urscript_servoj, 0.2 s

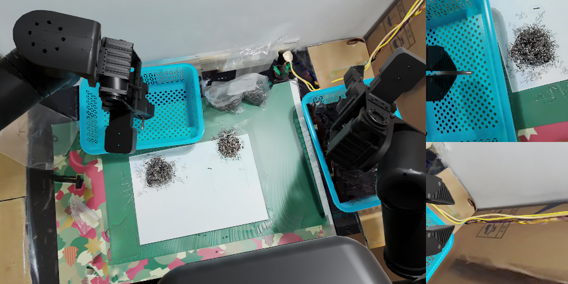R joints 13 -15 -8 -147 -69 47 -85, 395 -361 153, 63 -51 -59, -67 -74 -7, 31. L joints -85 38 -93 -90 -28 -49 -72, 439 128 67, 14 -4 -99, 27 96 0, 5. Camera 152 17 773, 26 -5 -97, -19 -98 0
servoj([0.2218, -0.2704, -0.1443, -2.5618, -1.2016, 0.8284, -1.4910]) # right
rq_move(181) # right
servoj([-1.4775, 0.6659, -1.6174, -1.5735, -0.4873, -0.8528, -1.2484]) # left
rq_move(243) # left

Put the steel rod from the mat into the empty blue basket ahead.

rq_move(178) # right
servoj([-1.4498, 0.6585, -1.6210, -1.5500, -0.5343, -0.8496, -1.2133]) # left
rq_move(255) # left
